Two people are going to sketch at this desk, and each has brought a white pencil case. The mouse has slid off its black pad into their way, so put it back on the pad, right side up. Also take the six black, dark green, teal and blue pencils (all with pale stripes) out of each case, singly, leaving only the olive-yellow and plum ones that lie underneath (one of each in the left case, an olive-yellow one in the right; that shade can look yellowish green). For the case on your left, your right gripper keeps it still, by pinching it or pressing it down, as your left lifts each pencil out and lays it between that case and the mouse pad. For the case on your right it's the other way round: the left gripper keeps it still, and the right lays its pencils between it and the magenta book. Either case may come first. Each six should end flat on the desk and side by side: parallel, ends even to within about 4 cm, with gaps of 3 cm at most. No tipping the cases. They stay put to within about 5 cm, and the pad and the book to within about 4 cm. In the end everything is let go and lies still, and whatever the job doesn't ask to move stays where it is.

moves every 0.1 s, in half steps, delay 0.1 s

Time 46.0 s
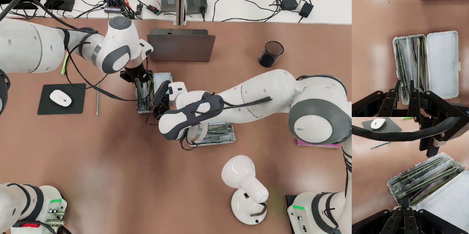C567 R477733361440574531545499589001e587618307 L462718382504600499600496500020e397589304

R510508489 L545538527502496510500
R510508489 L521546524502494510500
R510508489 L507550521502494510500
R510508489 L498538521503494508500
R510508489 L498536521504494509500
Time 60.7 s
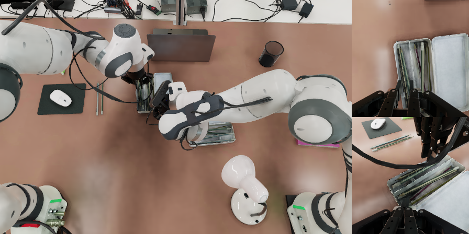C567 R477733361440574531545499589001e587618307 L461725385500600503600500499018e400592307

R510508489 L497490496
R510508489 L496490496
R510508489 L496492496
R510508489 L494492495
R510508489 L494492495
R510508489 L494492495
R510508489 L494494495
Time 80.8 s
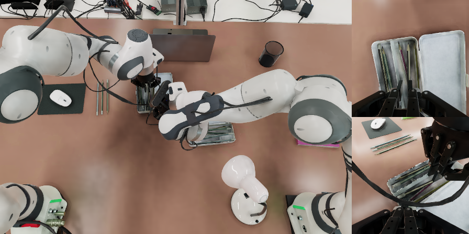C567 R477733361440574531545499589001e587618307 L469734385499600500600501498014e406600312

R510508489 L513526522
R510508489 L513526522
R510508489 L512524520
R510508489 L509518513
R510508489 L505510507
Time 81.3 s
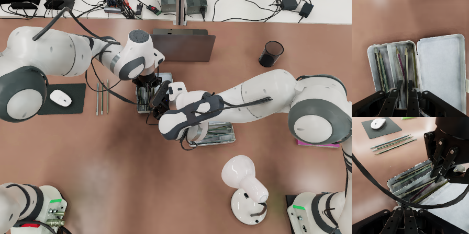C567 R477733361440574531545499589001e587618307 L471736387500600500600500498014e407602313

R510508489 L503500504
R510508489 L502492501
R510508489 L499488497
R510508489 L498490495
R510508489 L496492494
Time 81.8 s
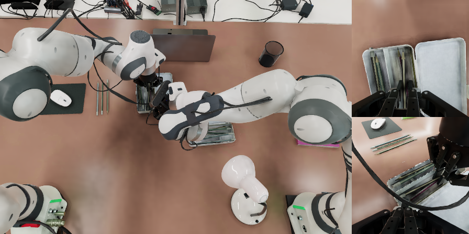C567 R477733361440574531545499589001e587618307 L472738388500600501600500498014e408604314

R510508489 L496492494
R510508489 L496492494
R510508489 L496492494
R510508489 L496492494
R510508489 L495494493
R510508489 L495496493
R510508489 L493498492
R510506489 L495500493
R510506489 L496500496
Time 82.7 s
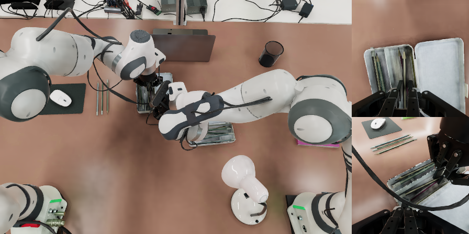C567 R477733361440574531545499589001e587618307 L472737388500600501600500498014e407604314

R510506489
R510506489
R510506489
R510506489
R510506489 L500502500500500500486
R510506489 L500502500500500500486
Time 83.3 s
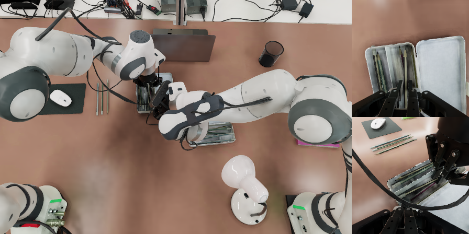C567 R477733361440574531545499589001e587618307 L471737387500600501600500498013e407603313

R510506489 L500502500500500500486
R510506489 L500502500500500500494
R510506489 L499488502500500500494
R510506489 L499476502500500500494
R510506489 L499454502
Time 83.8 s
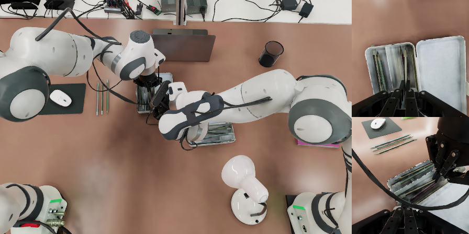C567 R477733361440574531545499589001e587618307 L471736387500600501600500498005e407603313

R510506489 L500436500
R510506489 L489410499
R510506489 L480392495498496499494
R510506489 L452412489499494497495
R510506489 L429440485497492496494
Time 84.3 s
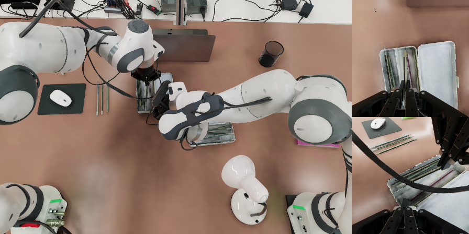C567 R477733361440574531545499589001e587618307 L469724389498600502600502499005e404597309

R510506489 L416472480496492496495
R510506489 L408496478496492496494
R510506489 L411506482496494494495
R510506489 L416510485497496492495
R510506489 L417510487499496493495
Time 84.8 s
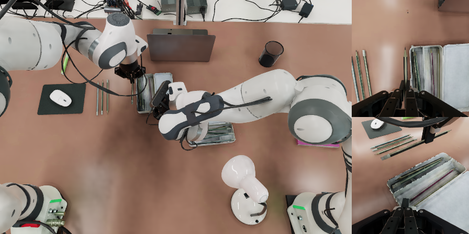C567 R477733361440574531545499589001e587618307 L452718387496600501600504506005e397589304

R510506489 L416510489499496493495
R510506489 L420510489500498491494
R510506489 L427524490500498491495
R510506489 L433538491502498492495
R510506489 L443546494501500494495
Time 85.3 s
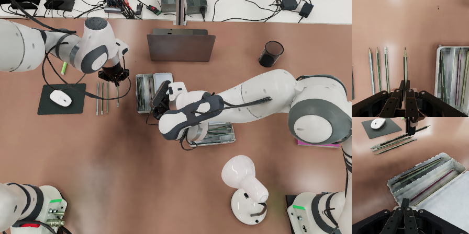C567 R477733361440574531545499589001e587618307 L435722385497600500599503511005e391586302

R510506489 L463536497501502494495
R510506489 L481538502501504494495
R510506489 L495538506501504494495
R510506489 L502542510501504494495
R510506489 L504540513501504494495
